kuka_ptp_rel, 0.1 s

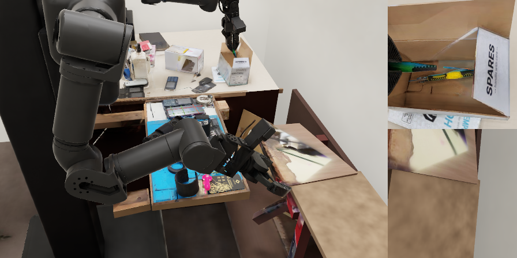R joints 14 -9 -1 -126 -7 54 5, 470 -235 95, 79 11 -60, 14 -99 1, 108. L joints -57 58 -58 -54 -26 1 -68, 517 600 132, 15 19 -97, -98 -10 -17, 11. Camera 102 -937 836, 12 79 -60, 99 -15 0

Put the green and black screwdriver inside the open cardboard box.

L: PTP_REL {A1 -0.12, A2 -2.03, A3 -0.51, A4 3.37, A5 -0.46, A6 -0.97, A7 1.59}
L: GRIP(0.0)
